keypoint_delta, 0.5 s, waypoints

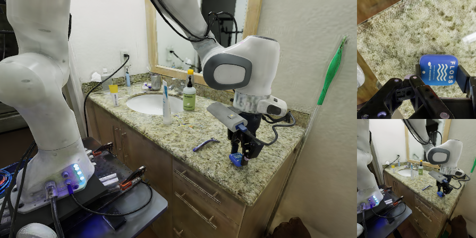R 197 354 448, 0 100 0, -29 0 96, 52. Camera 382, 0 44 90, 100 -1 0

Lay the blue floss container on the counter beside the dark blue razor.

R502509498508499477495500522
